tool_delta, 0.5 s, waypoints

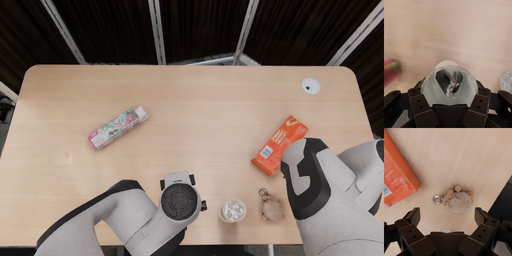R 317 755 99, -17 98 -6, 35 0 -94, 85. L -16 808 43, 0 100 0, 98 0 18, 61. Camera 890, 1 93 37, 100 -2 0

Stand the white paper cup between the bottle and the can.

R500500500500500500499 L489509528500501500501
